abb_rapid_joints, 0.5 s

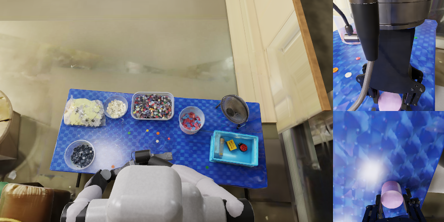R joints 17 -6 -67 -56 130 -51 -58, 234 70 45, 0 0 -100, -100 -8 0, 42. L joints -2 18 41 -29 -1 -46 -33, 228 82 16, 29 -82 -49, -94 -34 0, 58. Camera 58 -22 1419, 34 -2 -94, -2 -100 1
T_ROB_R: MoveAbsJ [16.8,-5.8,-66.5,-56.3,129.9,-51.5,-57.6], vmax, fine, tool0;
T_ROB_R: g_MoveTo 42.0;
T_ROB_L: MoveAbsJ [-2.2,18.1,41.3,-29.1,-1.1,-46.3,-33.2], vmax, fine, tool0;
T_ROB_L: g_MoveTo 58.3;

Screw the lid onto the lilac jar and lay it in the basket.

T_ROB_R: g_MoveTo 0.0;
T_ROB_L: MoveAbsJ [1.0,22.1,40.5,-36.4,-2.5,-44.2,-34.0], vmax, fine, tool0;
T_ROB_L: g_MoveTo 58.5;
